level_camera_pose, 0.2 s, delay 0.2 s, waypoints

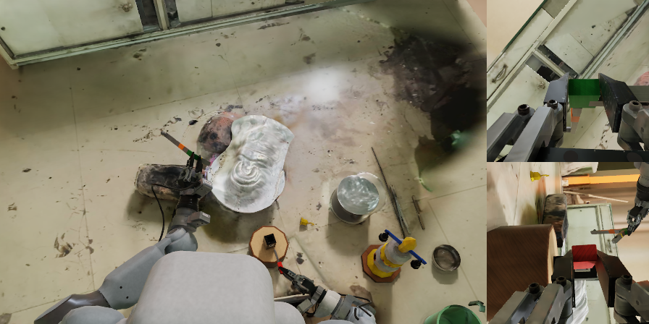R 149 1355 277, -82 0 57, 0 -100 0, 20. L -136 1141 593, 10 0 100, 67 74 -7, 27. Camera 1476, 1 89 45, 100 -2 0
R537839319418500557500400500020 L466785398510500600567574493027

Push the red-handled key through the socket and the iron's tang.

R537839319418500557500400500000 L491789383533499594544589486000
